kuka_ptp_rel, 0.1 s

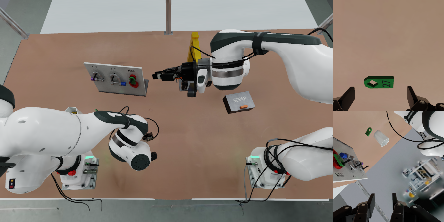R joints 31 -4 24 -129 121 144 88, 324 67 378, 6 97 -24, -73 20 65, 34. L joints -89 9 6 -153 49 143 32, 128 187 30, 44 19 -88, -37 93 2, 87. Camera -53 19 935, 36 1 -93, -1 -100 -1

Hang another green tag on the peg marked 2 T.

R: GRIP(34.3)
L: PTP_REL {A1 0.01, A2 0.41, A3 0.13, A4 0.16, A5 0.27, A6 0.10, A7 -0.07}
L: GRIP(87.3)
